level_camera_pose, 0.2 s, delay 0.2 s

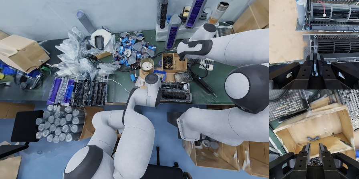R 253 816 454, -17 98 6, -38 -1 -92, 18. L 33 820 155, 10 99 -6, 99 -10 -11, 5. Camera 939, -17 96 23, 98 17 0
R563704363483598506462499408018 L508705289510599494599490489005

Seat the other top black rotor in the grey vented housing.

R564704364484598506462499407018 L508705289507600497599493489000
